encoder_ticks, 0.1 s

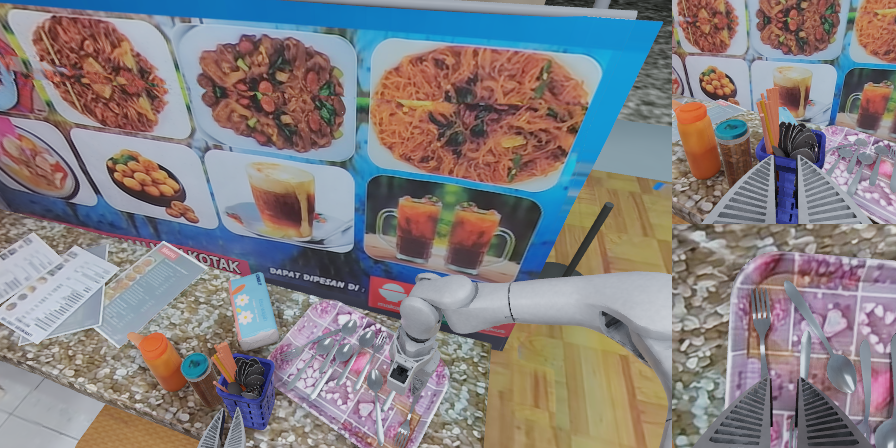R joints 52 -36 -125 -107 7 -7 60, 448 -97 65, -1 1 -100, 52 85 0, 27. L joints 139 48 -16 -157 -34 -5 40, 336 271 199, 93 3 -37, 4 -100 1, 21. Camera 20 46 1029, 71 1 -70, -1 -100 -3
2645,1642,621,836,2128,1965,2730,27,3625,2598,1863,260,1665,1987,2501,21

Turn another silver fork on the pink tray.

2656,1622,607,788,2113,1955,2722,28,3625,2598,1863,260,1665,1987,2501,22
